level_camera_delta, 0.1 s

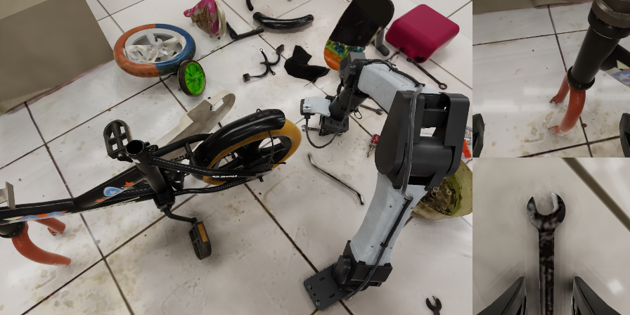R 261 688 414, -17 99 2, 16 1 99, 33. L -406 398 -19, -37 54 75, 89 0 45, 98. Camera 702, 0 91 42, 100 0 0

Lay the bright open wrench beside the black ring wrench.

R500507496499501499467 L500500500
